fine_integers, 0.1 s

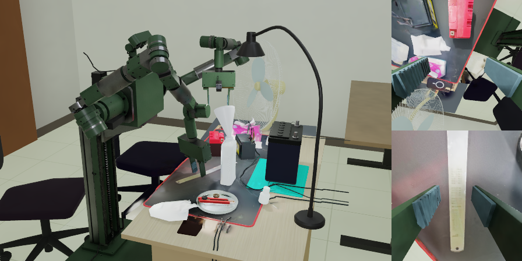R 348 -121 18, 11 17 -98, 87 -50 1, 47. L 317 239 216, 1 0 -100, -94 -34 -1, 86. Camera 905 -1674 802, -32 88 -34, 94 34 0
34797,-12062,1807,-26295,-15168,-2718,4738,31705,23943,21613,-25693,18015,-60,8600

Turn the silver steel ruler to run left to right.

34842,-12018,1587,-26292,-15160,-2756,4768,31708,23943,21617,-25692,18015,-64,8600
